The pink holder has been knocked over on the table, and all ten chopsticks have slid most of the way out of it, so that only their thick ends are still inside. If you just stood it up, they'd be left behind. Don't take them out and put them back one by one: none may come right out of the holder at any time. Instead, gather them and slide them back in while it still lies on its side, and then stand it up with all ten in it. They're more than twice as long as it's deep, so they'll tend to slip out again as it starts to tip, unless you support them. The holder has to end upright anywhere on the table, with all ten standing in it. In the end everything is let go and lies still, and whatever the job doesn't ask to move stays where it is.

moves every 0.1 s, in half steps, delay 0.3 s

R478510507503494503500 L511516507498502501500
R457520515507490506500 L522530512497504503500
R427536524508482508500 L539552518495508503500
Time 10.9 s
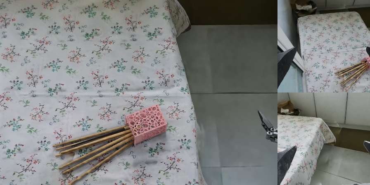C566 R584728347461525589592500540102e619739195 L420660322510558581599498489102e446604178

R407540531510476509500e531504547 L548566523493510504500
R399544538505474505500e538506568 L552574524491512504500
R401544538502474501500 L554574524492512506500
R401534540502470499500 L552576522492512506500e465494540
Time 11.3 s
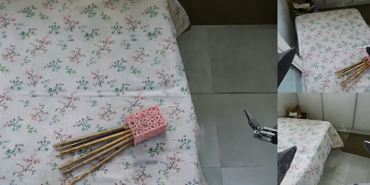C566 R573732351452518586587500549102e620741199 L424666325511560580599501486102e445603181

R398530541500468494500 L555576519493514504500e460496543
R403526545497468489500 L553574518493516504500
R402522540495468486500 L549576517492516506500
R412518537494468482500 L549578517492516506500
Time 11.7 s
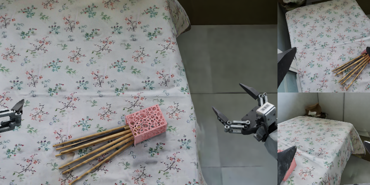C566 R552740358436516575576499565102e626742216 L434681330514564576598504478102e440601190

R419516534492468481500 L550578513492516506500
R430510531493468480500 L549578511492516506500
R435510526493468480500 L547578510493518504500
R442508522493470478500 L545580510493520504500
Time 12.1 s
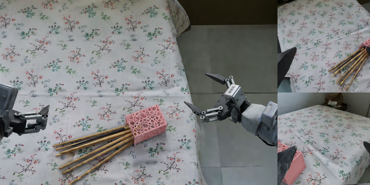C566 R533745365422527557558495581102e630742241 L443695333519568571594508468102e435599202

R447510519492472477500e491452613 L544582507493520504500
R453508514493472478500e488446607 L544580507493520504500
R460510510494472476500 L542580507493520504500
R464512505495472474500 L540580506493520502500
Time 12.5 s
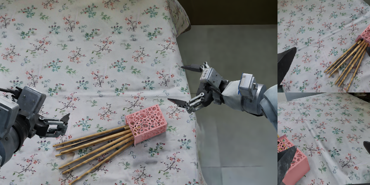C566 R520748368417542536537493593102e628737265 L452711336525572565589510455102e431598217

R465508501494472476500 L538582504493522502500
R470510496495472474500 L534582503494522500500
R473512493496474474500 L532582502494522500500
R476514488496474474500 L531582502494522500500
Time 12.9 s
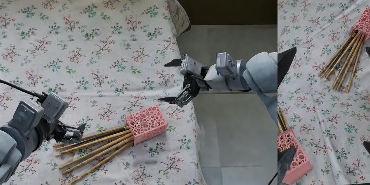C566 R512750368420558516515493599102e623727285 L460727337532575558581510442102e428601234

R482516483497474472500e472434561 L531582502496524499500
R487518478501474471500e477428554 L527584499496526499500
R493520473502474469500 L524586496495524497500
R495524464502476469500 L521584497495524497500
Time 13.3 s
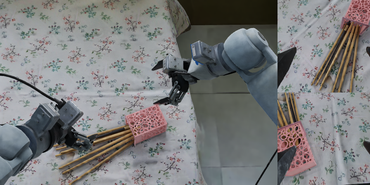C566 R507753365431573499494496600102e616718299 L467743337540577549570509429102e425608252

R496522462504476470500 L519584497495526495500
R501522459505478472500e484438529 L518578496497524495500
R501520459507480475500e489434526 L513574497497522495500
R511522468508486477500 L511560497498518493500
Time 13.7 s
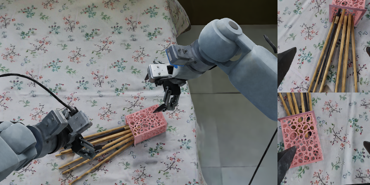C566 R506758359449586489476498597102e611706308 L472760336550578538555505417102e423619268

R506518469505488481500 L506548500499514496500
R503512474504490486500e493462511 L504532499499510496500
R501506482502494492500e497456510 L504524501501508498500
R505504495502498494500 L501512502
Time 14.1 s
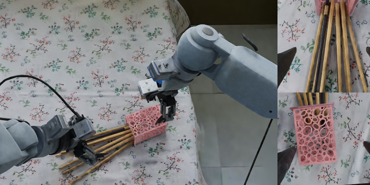C566 R507762352466593488464499593102e608697312 L475773334558576528542502409102e422631279

R506502502 L501504502
hold
hold
hold
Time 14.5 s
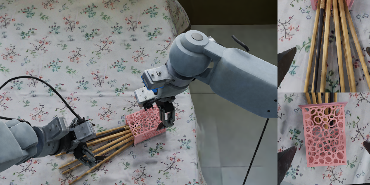C566 R507764348471595488461500592102e607691314 L475778334560576525538501407102e422635282

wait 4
R495504495 L501502496500498500500
R492506492500498500500 L500504492
R490510489 L502508486
R492510490e499470504 L499508487498498499500
R492510490502498501500e498462506 L499508487
R497508495 L499508489498496499500
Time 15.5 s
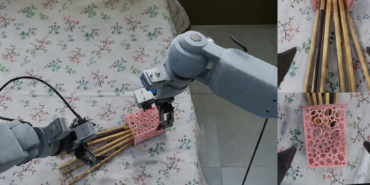C566 R506764348472595487460500592102e607691314 L475778334560575526538502408102e422635282

R494508492 L497510489
R492506492500498500500 L497510489
R494510492e492476506 L496510491500496500500e485510496
R496514493501496498500e492472506 L497512495e485512496
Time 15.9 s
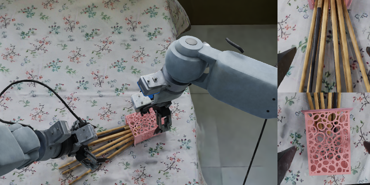C566 R505766346471595488459499591102e606687315 L476779333560575527539501408102e422636282

R502510501 L502508494
R500508500 L501510496
R501512502 L498512499
R499516502e498488501 L498512499
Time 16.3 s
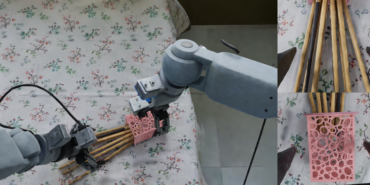C566 R504768344472595487457500590102e605684316 L475781332560575528541502409102e420637282

R500518500e495484503 L498510501
R503508503 L498510499
R501502502 L500510500
L500510500
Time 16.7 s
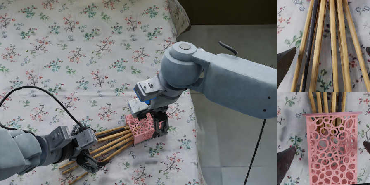C566 R503770344472595487457500590102e604683316 L475783331559575528541501409102e420639283

L500510500
R500500500 L500500500
L500500500500500500500
hold
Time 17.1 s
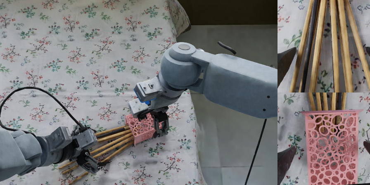C566 R504771344473595487457500590102e604682316 L476784332560575528541502409102e420640284

hold
R500500500500500500486 L498494499500500500482
R500500500500500500486 L498488499500500500482
R500500500500500500478 L498488499500500500468
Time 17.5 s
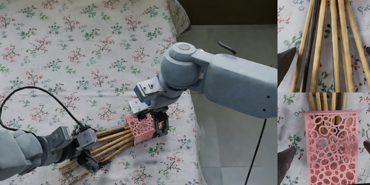C566 R504771344473595488457499590102e604682316 L476784332560575528541502409102e420640284

R500500500500500500485 L497492497500498500477
R500500500500500500481e498480501 L497496497500498500467
R500500500500500500487e495476503 L497496497498498499478
R504500501501500498460 L496498499498500499460
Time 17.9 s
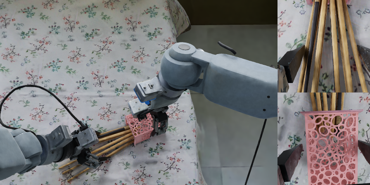C566 R504771344473595488457499590083e604682316 L476783332560574528540502408073e420639283

R501500498500500500460 L498498501500500500460
R501500498500500500460 L504498507499500502463
R500500500500500500460 L513498507499500502464
R500500500e493478502 L529498516500500500464e508504508
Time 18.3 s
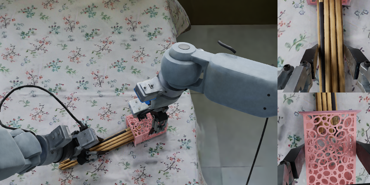C566 R504771345473595488457499590071e604679316 L476782332561574528540501409038e420639283

Re493476502 L538498520500500500464e510506511
L531498516
L526498513
L522500512
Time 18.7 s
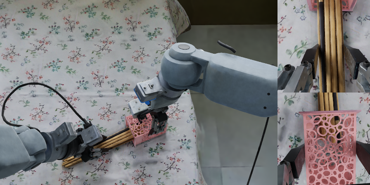C566 R504771344473595487457499590071e603678317 L480782334560575528541501409037e421639284

L522500512
Re493476502 L516500510
Re491474502 L511500507
L511500507
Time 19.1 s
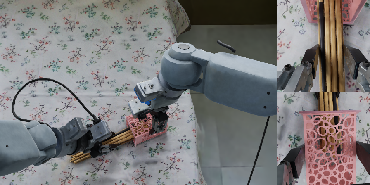C566 R504771344473595488457499590071e603676317 L485782337560575528540501409037e423640286

L513500507
L514498508
L513498507
Re494480500 L505500505
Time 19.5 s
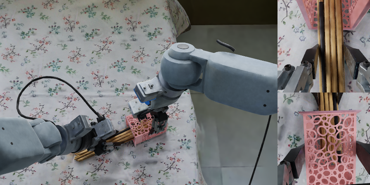C566 R504771345473595488457499590071e602674317 L488782338560575528540501409037e425640287

Re494482500
hold
hold
hold
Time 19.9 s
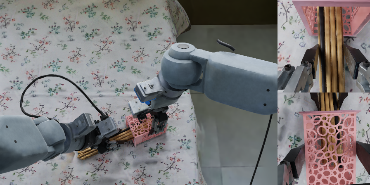C566 R504771344473595488457499590071e602672317 L490782339560575528540501408037e426640288

hold
R495492503496502509490 L493484502496500507490
R490482506492504516490 L484470506493504517490
R489472511490508522490 L480450513492508523490
R484466512489508526490 L479442515491508525490
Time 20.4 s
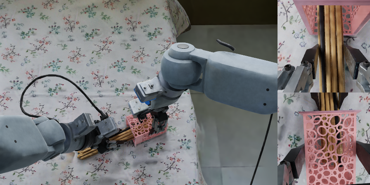C566 R503771344472595487457499590071e602672317 L489782339559576527540501409037e426639287

R483472516488510528490 L475446522493508525490e526452478
R481482516488512530490 L477454525493510525490e519466482
R483486516489514532490 L479458525493512525490
R483486516489514532490 L480458528494514523490
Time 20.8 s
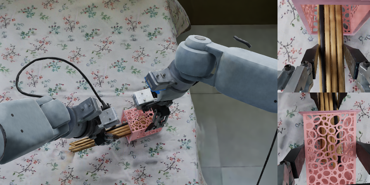C566 R501765346456588482461500592071e608676314 L485773340547586518536500407037e434629285

R486488515489512532490 L480460528496512522490e516488496
R488490513489512532490 L482462530496512522490e503496497
R494494513489514532490 L493464525498510516490
R496494514492514531490 L497468526498510514490
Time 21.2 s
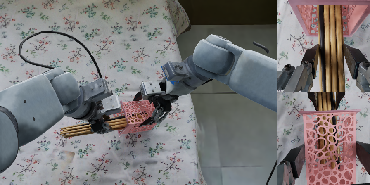C566 R497762348436574480469499595071e614683311 L479766343531595509527500404037e440623283

R499498510492512529490 L499472518498512514490e503502503
R500496508494510530490 L503472521501510513490e491508504
R504498507494510530490e520552472 L514476516498508508490
R508500508494510530490e518554472 L513478514498508508490
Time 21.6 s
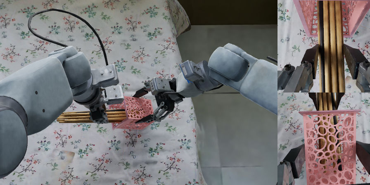C566 R495760351419555482478499598070e619692307 L477760347519598504519500402037e443622283

R511500507494510531490 L515480514500508508540e496510507
R513502506494510531490 L515482512500508506540e484512506
R515510504494508530490 L527482509500506500540
R517514505494506530490 L523482506499506502540
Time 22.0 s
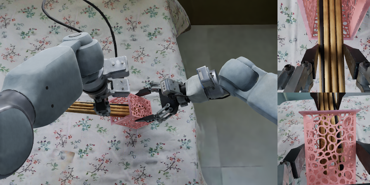C566 R495759352408536486484498599070e623702302 L478755350512599502513500401039e444623284

R517518505496506530490 L523476506499506502527
R519522505496506530490 L525466509502504501516e492500498
R521524506495504526508 L525458509e487500494
R521524508497504520500 L532458504501502498500
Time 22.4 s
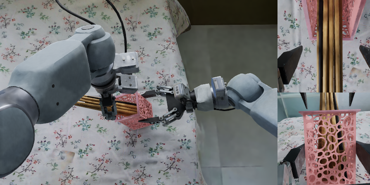C566 R498760352401513489489499599070e622711298 L482752351510600500508499400092e444624285

R518520509499504510500e486542482 L528458505
R517520507e494532482 L523462508
R515512506 L517468505
R511508505 L514474504e495498497
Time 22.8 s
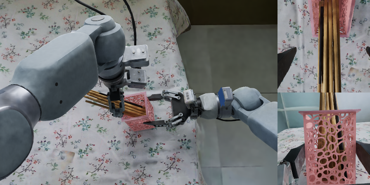C566 R502764352400497491491499600070e619720296 L488745352510600500507500400101e444623284

R507506504 L512478503e492500498
R505504503 L510482503
R505504503 L506486500
R506504502e499516489 L506484502
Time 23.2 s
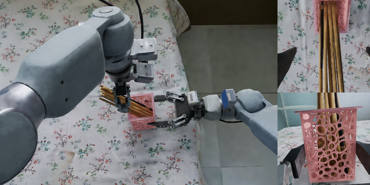C566 R504767353400496492492499600070e618724293 L491739353509600501506500400101e446622283

R506504502e497518487 L508484502
R505502503 L508484502
L504488501
L502492501
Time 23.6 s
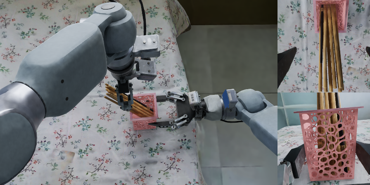C566 R505768353400496492492499600070e618725292 L493736353510600501506500400101e446621283

Le492504500
Le491504502
hold
hold
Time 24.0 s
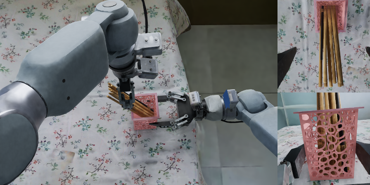C566 R506768353400496492492499600070e618726292 L493735353509600501506500400101e446621283

hold
R500498500500500500532 L494494500501500498500
R500496500500500500532 L490488499501500496500
R506492500500500500524 L486476498500500492500
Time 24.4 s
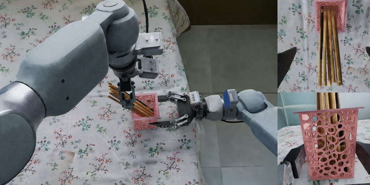C566 R506768353400496492492499600070e618726292 L494734353510600501506500400101e445621283

R514488502500500500507 L482466497501500490500
R532474504 L475458500504500486500
R543462503e527490482 L471456499502500486500
R550456505e533488478 L471458499501500488500
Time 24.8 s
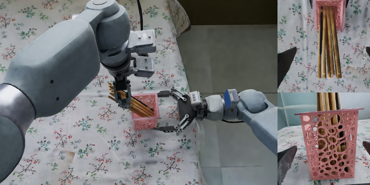C566 R507767353400496492492500600101e619726291 L492731353514599501507500400101e441620281

R551454503 L475460502503500488500
R548458505 L477464500503500488500
R543460503 L480470499503500490500
R531468502 L484478498
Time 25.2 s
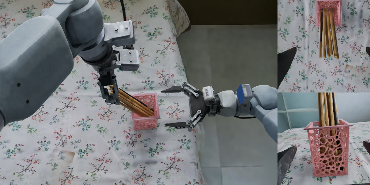C566 R516760354400496492492500600101e624723288 L487723352524597502507500400101e433619276

R522478502 L488484499501500496500
R511488499 L494492500
R504494499 L496496501
hold
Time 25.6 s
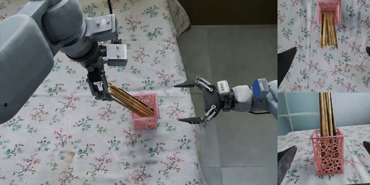C566 R524754355400496492492500600101e629719286 L483718352529596503507501400101e428619272

hold
hold
hold
hold
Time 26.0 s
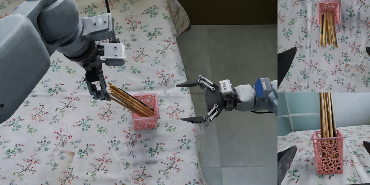C566 R525753355400496492492500600101e630719286 L483717352530595503507501400101e427619271

hold
hold
hold
hold
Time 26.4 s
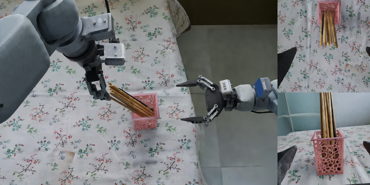C566 R525753355400496492492500600101e630719286 L483717352530595503507501400101e427619271

hold
hold
hold
hold
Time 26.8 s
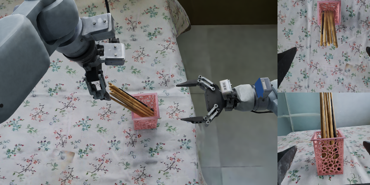C566 R525753355400496492492500600101e630719286 L483717352530595503507501400101e427619271

hold
hold
hold
hold
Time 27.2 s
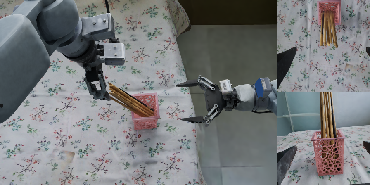C566 R525753355400496492492500600101e630719286 L483717352530595503507501400101e427619271

done
